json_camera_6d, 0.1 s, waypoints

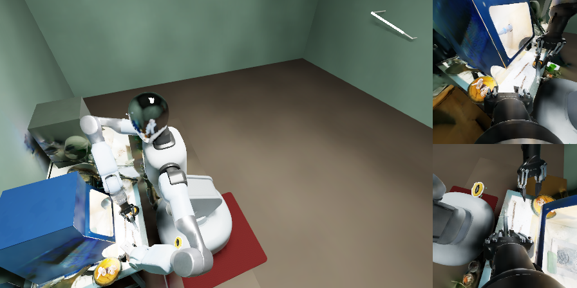R -523 486 1326, 20 86 46, -78 42 -45, 22. L -524 611 1203, -59 29 76, 54 -55 63, 56. Camera 1366, 0 -73 -68
{"right": {"position": [-0.523, 0.486, 1.326], "rotation": [0.589, 0.273, -0.761, -0.784, 0.424, -0.454], "gripper": 0.022}, "left": {"position": [-0.524, 0.611, 1.203], "rotation": [-0.601, -0.781, -0.168, 0.543, -0.553, 0.632], "gripper": 0.056}}

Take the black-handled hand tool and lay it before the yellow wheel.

{"right": {"position": [-0.522, 0.486, 1.326], "rotation": [0.588, 0.275, -0.760, -0.784, 0.423, -0.454], "gripper": 0.000}, "left": {"position": [-0.515, 0.574, 1.218], "rotation": [-0.591, -0.792, -0.153, 0.567, -0.543, 0.620], "gripper": 0.056}}
